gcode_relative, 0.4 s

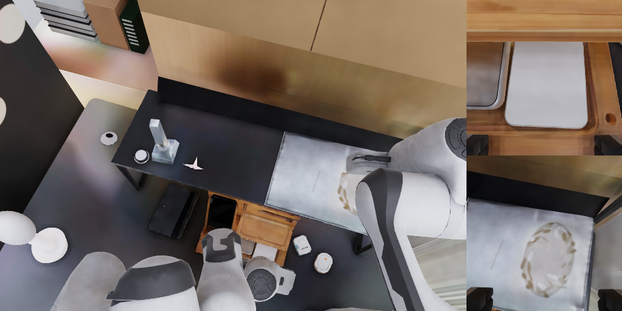R 330 -313 433, 23 -1 -97, -2 -100 0, 78. L 168 -78 30, 27 -6 -96, -22 -98 0, 78. Camera 8 6 1133, 43 2 -90, 8 -100 1

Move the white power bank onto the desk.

T1 G91 G1 X0.0 Y0.0 Z0.0 A0.0 B0.0 C0.0 S78.0
T2 G91 G1 X0.0 Y0.0 Z0.0 A0.0 B-0.2 C0.0 S77.6
